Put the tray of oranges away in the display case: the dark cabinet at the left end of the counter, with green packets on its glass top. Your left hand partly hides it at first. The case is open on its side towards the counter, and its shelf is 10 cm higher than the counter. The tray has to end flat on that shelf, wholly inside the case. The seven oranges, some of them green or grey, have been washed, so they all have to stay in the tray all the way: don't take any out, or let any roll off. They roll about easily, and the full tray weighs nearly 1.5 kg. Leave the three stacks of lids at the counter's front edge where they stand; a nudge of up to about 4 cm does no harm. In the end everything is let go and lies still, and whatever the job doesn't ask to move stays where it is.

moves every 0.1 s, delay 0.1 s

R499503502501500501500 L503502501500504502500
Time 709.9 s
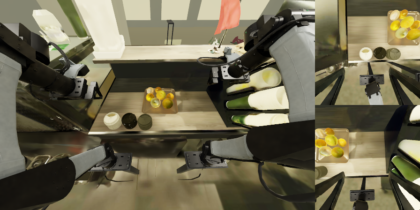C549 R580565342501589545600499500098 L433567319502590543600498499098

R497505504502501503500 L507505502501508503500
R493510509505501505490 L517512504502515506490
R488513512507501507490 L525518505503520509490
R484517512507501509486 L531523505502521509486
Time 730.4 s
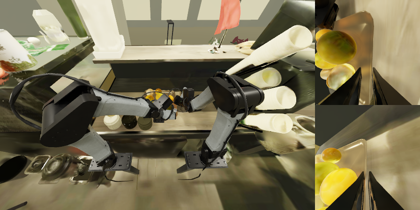C549 R542634381472557577589546499012 L512629338520585549497550413025

L496518500497501503489
L497515500497501503495
L496514501498500503500
L495513501498500503500
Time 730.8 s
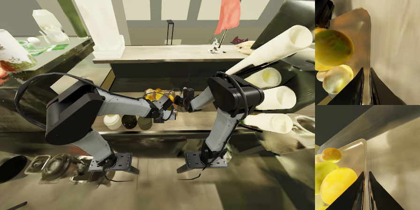C549 R542634381472557577589546499012 L512631338520586547497549413015

L495512500498500503500
L495512500498500503500
L495512500498500503500
L495511500498501503500
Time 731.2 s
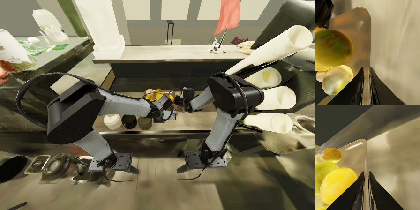C549 R542634381472557577589546499012 L512632338520586547497549413015

L497508498
L498505498
L499503497
L499503497
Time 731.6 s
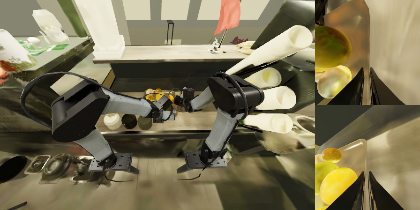C549 R542634381472557577589546499012 L511634339518587546496548412015

L499503498
L499503498
L499502498
L499502498
L499502498
L499502498
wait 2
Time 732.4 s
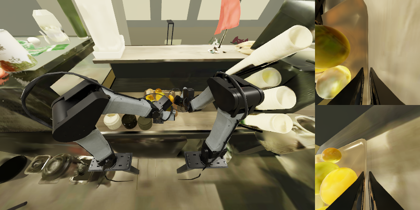C549 R542634381472557577589546499012 L511634338518587546495548412015

hold
R498502501500501500500 L500503501500500500495
R495504501500502500500 L500505502500500500495
R496504501500502500489 L500505502500500500488
R500506500499502500489 L499503501500500500490
R498505500
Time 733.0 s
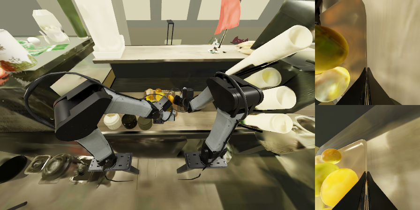C549 R542633381473556578588547497003 L511635338518587546495548412003

R498505500 L499501501
R498505500 L499501501
R499502500500499500498 L499498501501499501498
R500499500501499501498 L498495501502499503498
R500492501503499503498 L499489502503499504498
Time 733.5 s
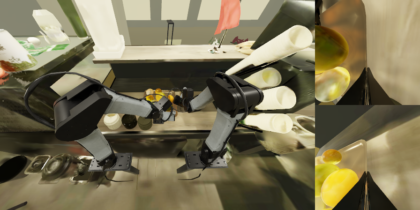C549 R542633381473556579588547496003 L511635338518587546495548412003

R500485503504499505498 L499482504505499506498
R499477505504499505498 L499473508505499505498
R499469507504498503498 L501466511506499504498
R499467508505498502498 L503465511506499502498
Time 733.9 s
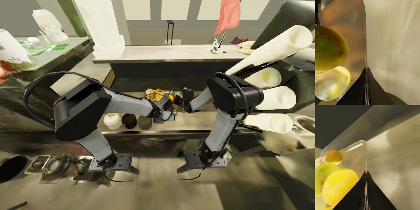C549 R541633380472556578586551495003 L510634338514588545493546412003

R498465511507497501498 L503466513507499500498
R498466512508497501498 L503469514508499499498
R498467513508496501498 L504471513509500499498
R498467513509496501498 L504472512509500499498
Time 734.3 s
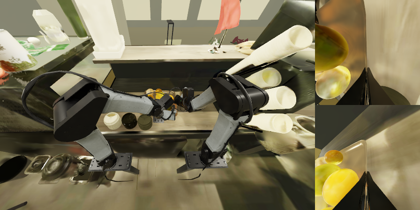C549 R542632379473558577586551492003 L510632337512589543492544411003

R497467513509496501498 L503473512509500500498
R497467513509496501498 L503473513509500500498
R497467513509496501498 L503473513509500499498
R497469513510496501498 L502475513508500499499
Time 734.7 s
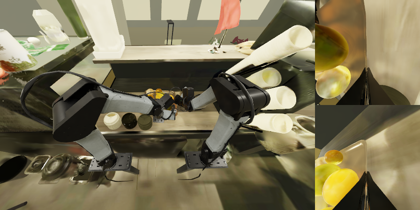C549 R542632379473559576586551492003 L510631337513589543492544411003

R496472513510496501498 L502478512508500500499
R496476512508497501498 L502482511507500500499
R495479511507498501498 L501484510507500500499
R496484508506498501498 L500487508505500500499
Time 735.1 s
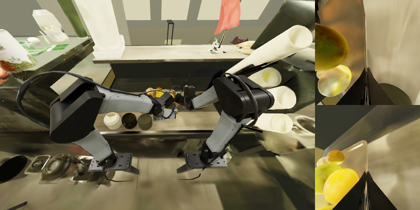C549 R542628381471556578586551495003 L510628339513588546493547412002

R497492504504499501498 L501492505503501500499
R499498501 L502496502
R500502499 L503498499
R500503499 L503499499
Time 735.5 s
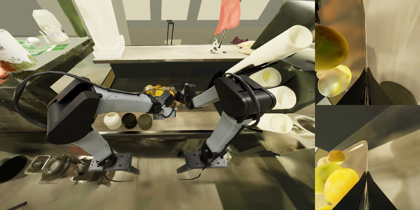C549 R541624383470551580585552499003 L510626341511586550493551414002

R500503499 L503499499
R500503499 L503499499
R500503499 L503499499
R500503499 L503499499
R500503499 L503499499
R500503499 L503499499
R500503499 L503499499
R499503499 L502499499
R499503499 L502499499
R500501499 L502497499
R500498499 L502495499500501500499
R498491499 L500488499501500500499
R497484500500499500498 L500481500
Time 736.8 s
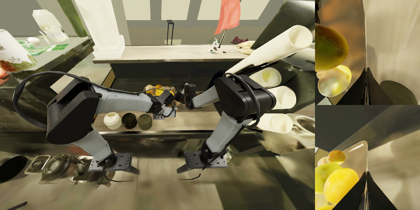C549 R541624383470552580585553498003 L510625341511587549493550414002

R492471502502498500498 L497471501502498500499
R487461505503497501498 L493463502504497501499
R482455506503496500498 L488458502505496500499
R477453507504495500498 L485458502505495500499
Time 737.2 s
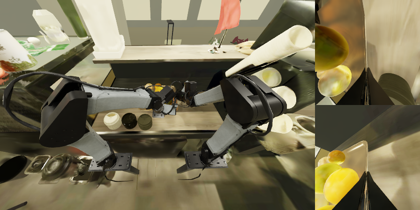C549 R540618382468553579585553498003 L509618340510588547493548412002

R472459507504494500498 L482463501504494500499
R469466506503494500498 L480469500504493500499
R464476505502493499498 L476478498503492500499
R460483505501492499498 L474484497502491499499
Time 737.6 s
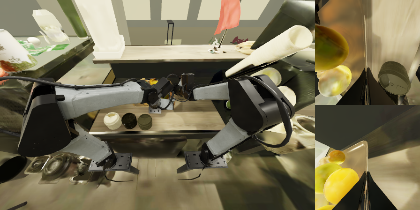C549 R530607384462551577584554505003 L502607339507587549498550413003

R457490505501492499498 L472491497502490500499
R453498506500491499498 L469498497501490500499
R460507503499492498498 L474505495500490500499
R459514501497492497498 L474510493499490500499
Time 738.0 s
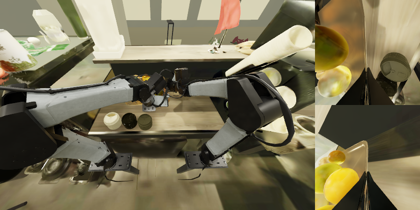C549 R518599386455547576582555514003 L494602339503585553505552415003

R457515501497491497498 L473511493498489499499
R454513502497491497498 L471510494499489500499
R452512501498490497498 L470510494499488500499
R452512501498490497498 L469510494499488500499
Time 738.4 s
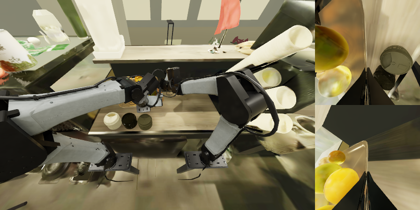C549 R505600386449548572581555521003 L485602338499585552512552416003

R453513501498491497498 L470510495499489500499
R452513500498490497498 L469511494499489500499
R451514500498490497498 L469511494499488500499
R452515500498490497498 L470511495498489501499
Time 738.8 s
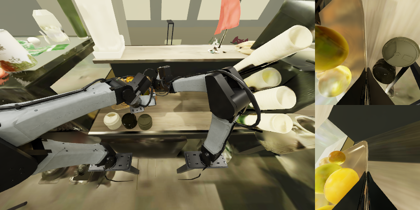C549 R491599387443547567579555529003 L476601337494585553521553417003

R452516500498490497498 L470511495498489501499
R452516500498490496498 L470512495498489501499
R453517499498490496498 L470513495498489501499
R453518499497490496498 L469513496498490501499
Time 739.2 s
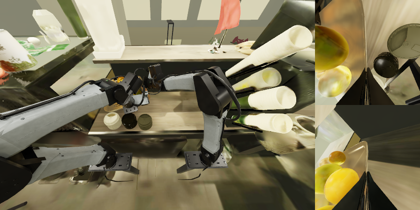C549 R476598388436547561575555537003 L466601336489585552530553420003

R453519499497491497498 L469513496497490501499
R459519499497492497498 L474513496497491502499
R459519499497492497498 L474513496497492502499
R457519499497492497498 L472514497497491501499
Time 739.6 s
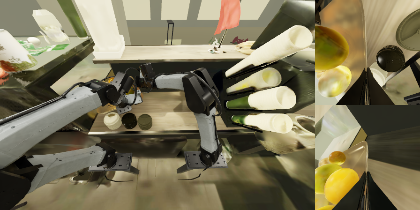C549 R462598388431547555572554544003 L457601336485585551537553424003

R467520499497494497498 L479514497497493502499
R469520499497494497498 L481514497497494502499
R469520500497494496498 L480514499497493501499
R475520500497495497498 L483514498497495502499
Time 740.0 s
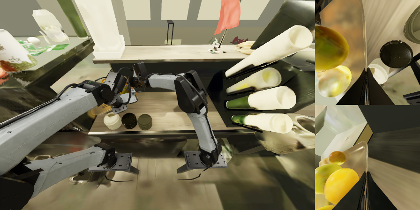C549 R451598388427547550569554549003 L450601336482585550543553427003

R476521500497496498498 L484515498497496502499
R478521500497496497498 L485515499497495502499
R482522500497496497498 L489515499496496502499
R484526500497497497498 L490519498496497502499
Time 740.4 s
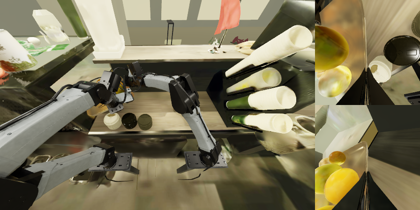C549 R443598388425547547566554552003 L445601336479584549546553429003

R486529500497497497498 L490521499496497501499
R487530500497498497498 L491522498496497501499
R490531499497498496498 L495523497496498500499
R493531499497498495498 L497523498496498500499
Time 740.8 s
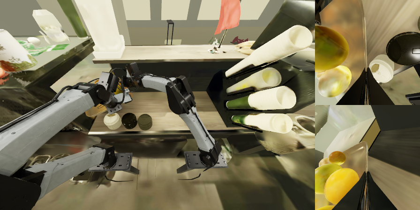C549 R440600389424547545565554554003 L442603336478584549547553430003

R494530499498499495498 L498523498497498499499
R495530499498499495498 L497523498497498499499
R496528499497499495498 L497521497497498500499
R496528499497499495498 L498520497496499499499
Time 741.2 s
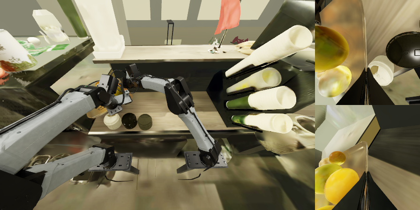C549 R439602389424548544565553554003 L442605337479585549549552430003

R496527499498499494498 L498520497496499499499
R497526499498499494498 L499519497497499499499
R497524499498499495498 L499517497497499500499
R497523498498500496498 L499516497496499500499
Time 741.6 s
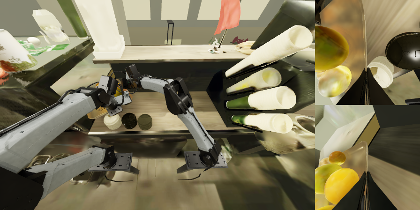C549 R439604389425549544566552554003 L442607337480585548550551430003

R498522498497500496498 L498515497497499501499
R498522499497500496498 L498515497497499501499
R498522499498500496498 L498515497496499501499
R498521498497500497498 L498512497496499501499
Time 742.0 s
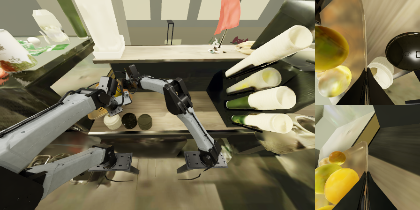C549 R438605389425550544566551555003 L442608337481585549551551431003

R500516499498500497498 L499509498497500501499
R501515500498500497498 L499509498497500501499
R501514499498501497498 L500508498497500501499
R502513499498501497498 L500507498497500501499
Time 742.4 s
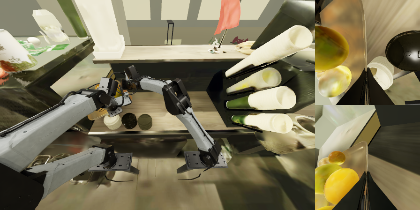C549 R437606389425550543566551555003 L441609336480585548551551431003

R503511499498501498498 L501506498
R503510499 L501505498
R503509499 L501505498
R503509499 L501504498
